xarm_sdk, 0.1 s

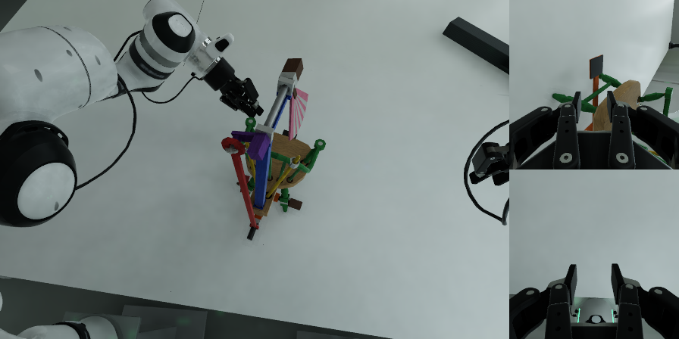R 407 -383 310, 0 0 -100, 5 -100 0, 39. L 620 69 147, -28 -72 -63, -25 -58 78, 35. Camera 140 8 756, 45 5 -89, 14 -99 1
right.set_servo_cartesian([407.1, -383.0, 310.3, -179.8, 0.2, 2.7])
right.set_gripper_position(378)
left.set_servo_cartesian([620.1, 68.7, 146.8, 129.1, -1.2, -22.0])
left.set_gripper_position(342)

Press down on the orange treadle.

right.set_servo_cartesian([407.1, -382.9, 310.3, -179.7, 0.2, 2.7])
right.set_gripper_position(382)
left.set_servo_cartesian([594.7, 120.1, 156.5, 130.7, -0.1, -23.1])
left.set_gripper_position(442)
